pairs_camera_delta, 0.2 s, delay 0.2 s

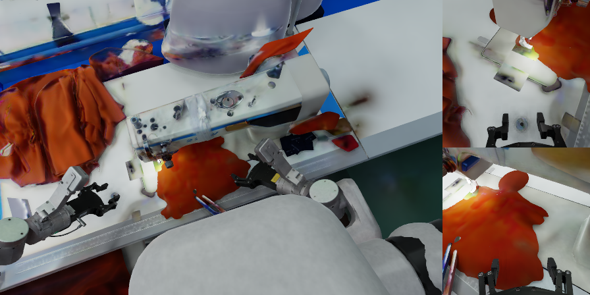R 65 55 830, -65 -25 71, 62 -71 33, 70. L -309 126 817, 46 -25 85, 76 61 -24, 42. Camera 857, -1 -35 -94

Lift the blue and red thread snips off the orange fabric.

R: position x=-49 y=+0 z=-25 rotation rx=+3.4 ry=-3.6 rz=-0.2 | L: position x=+0 y=+0 z=+0 grip=+1
